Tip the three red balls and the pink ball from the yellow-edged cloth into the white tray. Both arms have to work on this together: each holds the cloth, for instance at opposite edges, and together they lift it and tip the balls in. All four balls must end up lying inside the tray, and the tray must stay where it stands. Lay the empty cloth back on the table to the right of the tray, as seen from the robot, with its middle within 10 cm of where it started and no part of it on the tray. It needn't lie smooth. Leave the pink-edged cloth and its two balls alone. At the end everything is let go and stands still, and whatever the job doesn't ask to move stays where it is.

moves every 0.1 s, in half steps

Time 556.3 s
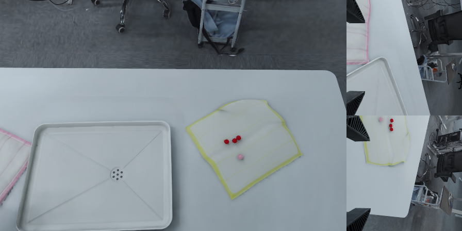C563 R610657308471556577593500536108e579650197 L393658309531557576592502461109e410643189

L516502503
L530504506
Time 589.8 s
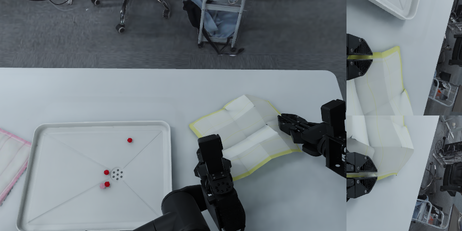C563 R582692349464559572590501544009e619621224 L524692326493566575596485522009e451650240

R498504498 L506506494
R498504498 L506506494
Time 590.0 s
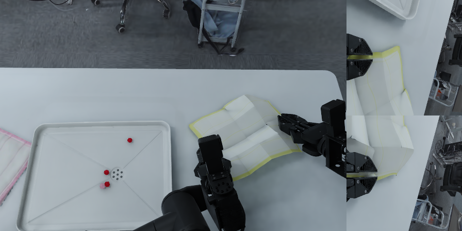C563 R582692349464559572590501545009e619621224 L524692325493566575597485522009e451650240

R498504498 L506504494
R498502498 L504502496
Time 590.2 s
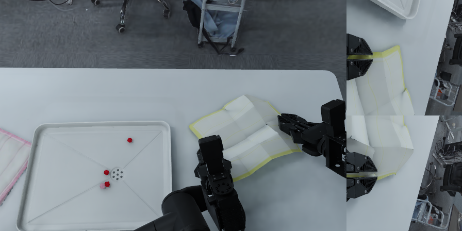C563 R582692349464559572590501545009e619621224 L525693325493566575597485521009e451650240

R498502498 L504502496
R498502498 L504500496
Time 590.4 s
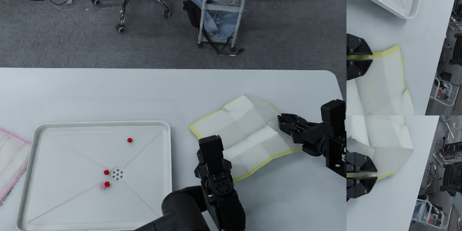C563 R582692349464559572590501545009e619621224 L525693325494566575597485521009e451650240

R498502498500498500528 L502500498500500500528
R498502498500498500528 L502500498500500500528
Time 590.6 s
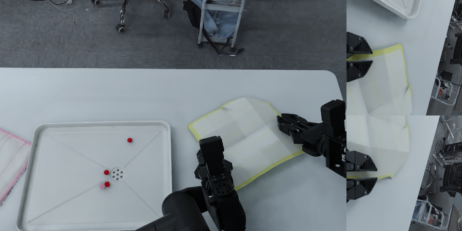C563 R582692349463559572589501545020e619621224 L525693324494566575597486521020e451650240

R498502498500498500523 L500498500500498500523
R500500500500500500509 L498496504500498500509
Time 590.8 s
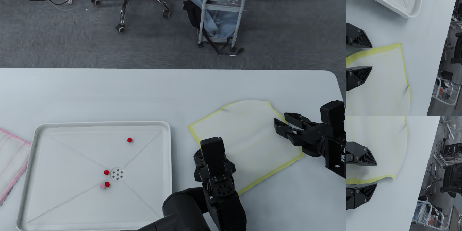C563 R582692349463559572589501545034e619621224 L526693324494566575597486521035e452651240

L498496506
L496498506
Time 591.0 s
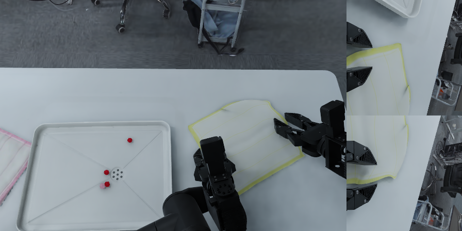C563 R582692349463559572589501545035e619621224 L525693324494566575597486521036e452650240

L498498504
hold
R500484500500500500509 L498484500500500500508
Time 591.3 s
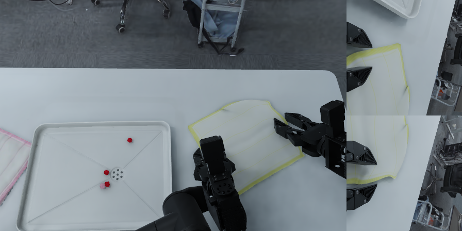C563 R582692349463559572589501545036e619621224 L525693324493566574597486521037e452650240

R502468498500500500509 L498468500500500500509
R510438495502500500507 L494440496502504498507
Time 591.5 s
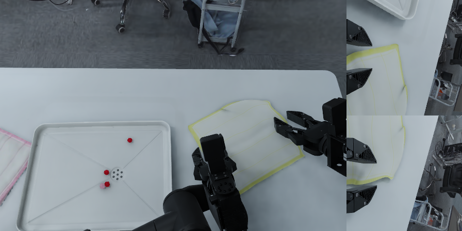C563 R582688349463559572589501545042e621618223 L525689324494567574597486521042e451650241

R515422489 L489422491502506498500
R519402487 L487400489502512498500
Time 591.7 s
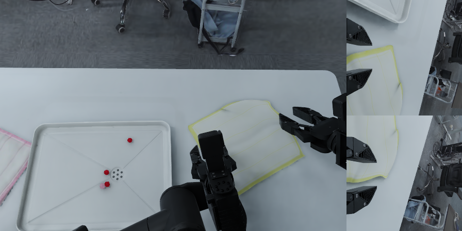C563 R583679347462558572589502545043e624612222 L523681322496567574597486518044e448650241

R519390485 L487386487502518500500
R517386487e531420484 L486380493502520498500
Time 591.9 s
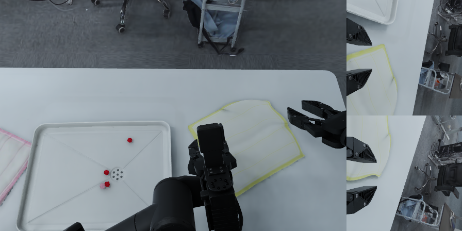C563 R585668346462558572589502545044e628603220 L523669321501566575599487510044e448651240

R513392487e525420486 L489390489498520496500
R509408491 L486410493505520492500
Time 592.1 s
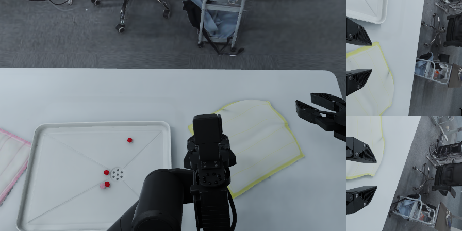C563 R586657345462558572589502545044e630597218 L522658320509565575599485501044e451652236

R506452494 L490452499504510494500
R502490496 L494486502
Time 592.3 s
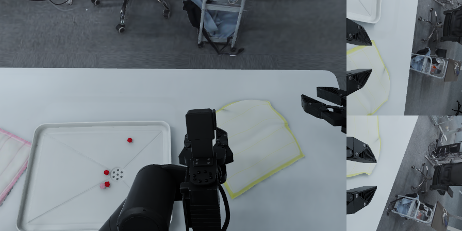C563 R586653345463558572589501545044e631593218 L521654320512564576599483499044e451652235

R500504496
hold
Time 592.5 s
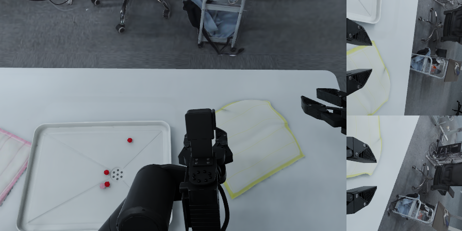C563 R586653345463558572589501545044e631593218 L521654320512564576599484499044e451652235

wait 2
R500476498 L498476496502510500500
R502476498 L498476496502510500500
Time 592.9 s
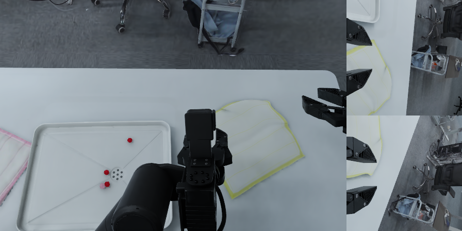C563 R587651344463559572589501545044e631593218 L521653320515564576599484495044e451652235

R500486502 L496484502
R498504496
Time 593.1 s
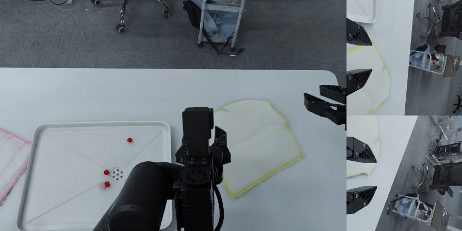C563 R587650344463558572589501545044e631593217 L520652320515563576598484494044e451652235

R498502498
hold
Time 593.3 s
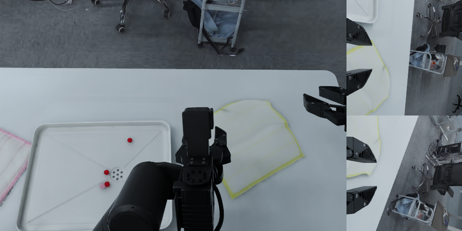C563 R586650344463558572589501545044e631593217 L520652320515563576598484494044e451652235

hold
hold
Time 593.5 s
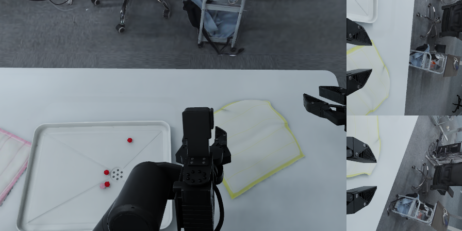C563 R586650344463558572589501545044e631593217 L520652320515563576598483494044e451652235

hold
hold
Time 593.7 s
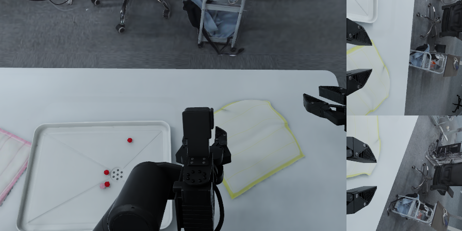C563 R586650344463558572589501545044e631593217 L520651320515563576598483494044e451652235

hold
hold
